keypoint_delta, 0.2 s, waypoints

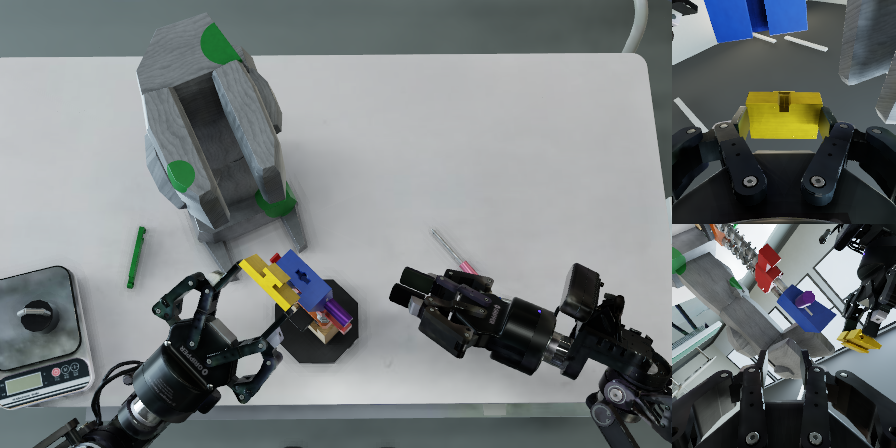R 80 843 168, -90 10 42, -37 -69 -62, 37. L -76 758 147, 68 -39 62, -71 -13 69, 66. Camera 1183, 0 96 28, 100 0 0

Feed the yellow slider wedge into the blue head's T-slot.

R528528515522540503507557511 L502510487529536485470515542
